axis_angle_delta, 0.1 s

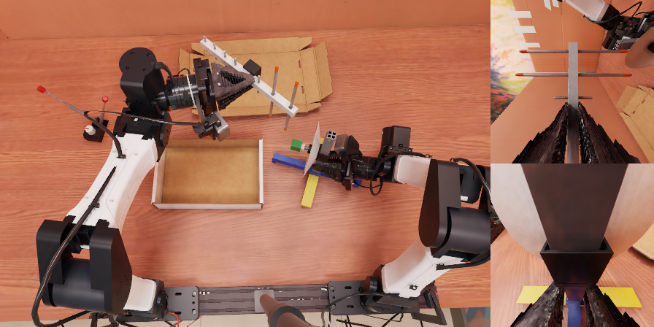R 315 -151 69, 27 91 -32, 94 -32 -10, 20. L 383 24 335, 16 -99 -1, 0 1 -100, 14. Camera 38 30 885, 33 0 -95, -3 -100 -1

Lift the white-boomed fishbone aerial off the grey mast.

right position: -0.2 0.2 -0.7; rotation: 0.07 -0.91 0.40 7.8; gripper: 0.0
left position: -0.1 -0.2 -0.8; rotation: 0.02 0.19 -0.98 2.6; gripper: 0.0
